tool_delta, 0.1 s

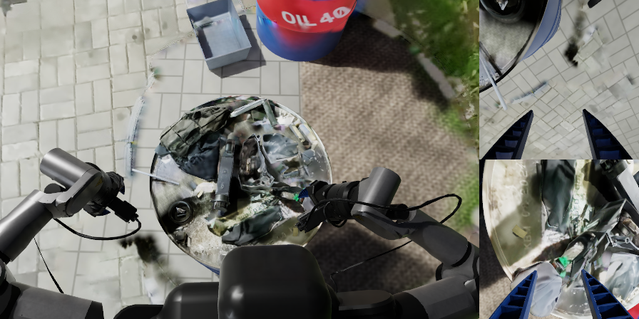R 183 1080 234, -38 92 14, -53 -33 78, 53. L -366 1076 244, 0 100 0, -54 0 -84, 60. Camera 1201, -1 95 32, 100 1 0

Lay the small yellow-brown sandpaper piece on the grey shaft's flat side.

R521488503517498466488 L500500500500500500501
